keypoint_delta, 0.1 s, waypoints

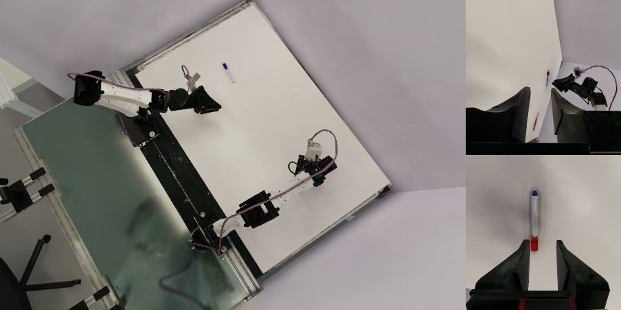R 306 1251 149, 7 94 34, -98 1 18, 36. L -70 1164 423, 88 38 27, 41 -91 -4, 35. Camera 1318, 0 98 18, 100 0 0

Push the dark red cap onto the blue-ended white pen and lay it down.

R456466539498499505488499497 L500499500503497498498505499
